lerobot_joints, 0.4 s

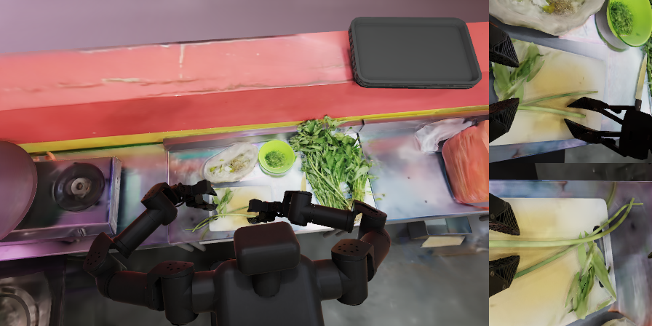R joints -34 -41 75 -114 -29 46 12, 299 10 27, 12 56 -82, 98 -21 0, 28. L joints -28 64 -50 -117 18 32 -49, 363 154 123, 3 -57 -82, -100 -6 0, 41. Camera 23 41 1424, 36 -2 -93, -10 -99 -1
{"right_j1.pos": -33.9, "right_j2.pos": -41.5, "right_j3.pos": 74.9, "right_j4.pos": -113.9, "right_j5.pos": -29.0, "right_j6.pos": 45.5, "right_j7.pos": 11.7, "right_grip.pos": 29, "left_j1.pos": -28.3, "left_j2.pos": 63.8, "left_j3.pos": -50.2, "left_j4.pos": -116.5, "left_j5.pos": 18.1, "left_j6.pos": 32.0, "left_j7.pos": -49.2, "left_grip.pos": 43}

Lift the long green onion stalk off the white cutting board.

{"right_j1.pos": -33.4, "right_j2.pos": -41.0, "right_j3.pos": 75.5, "right_j4.pos": -112.0, "right_j5.pos": -28.2, "right_j6.pos": 43.9, "right_j7.pos": 12.0, "right_grip.pos": 28, "left_j1.pos": -28.3, "left_j2.pos": 63.8, "left_j3.pos": -50.2, "left_j4.pos": -116.5, "left_j5.pos": 18.1, "left_j6.pos": 32.0, "left_j7.pos": -49.2, "left_grip.pos": 42}
